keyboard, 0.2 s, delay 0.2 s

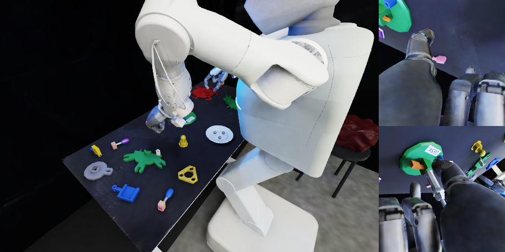R 129 460 941, -24 93 -29, 76 -1 -66, 33, tips -48 -73 202, -46 -116 201, -26 -76 100, -5 -78 93, 13 -85 83. L -129 511 646, 10 95 31, -97 16 -20, 76, tips -53 55 199, -55 143 199, -25 77 99, -4 79 94, 15 84 84. Camera 622, 0 62 79, 100 0 0

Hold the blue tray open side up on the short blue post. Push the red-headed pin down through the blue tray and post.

R> z3 L> a2 r1 s8 q1 z2
